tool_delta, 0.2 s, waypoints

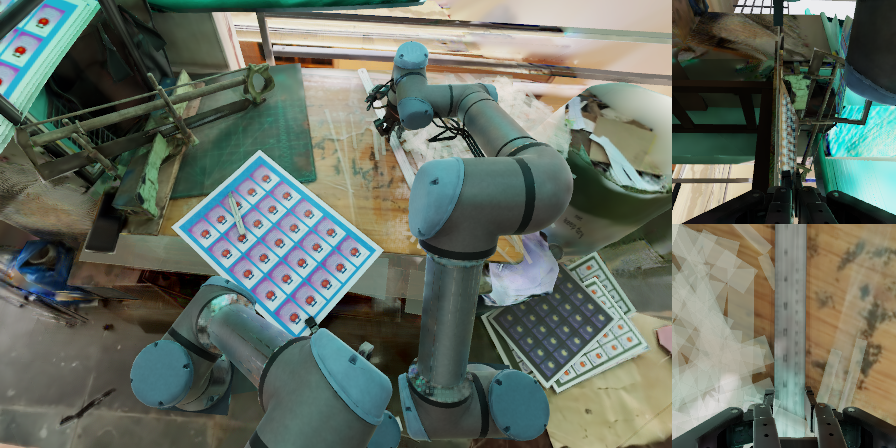R 179 951 686, 0 100 0, -95 0 -30, 30. L -57 952 129, -55 -3 84, 1 -100 -2, 3. Camera 965, 0 92 38, 100 -1 0

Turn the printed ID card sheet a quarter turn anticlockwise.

R500500500500500500470 L500493500502500500497
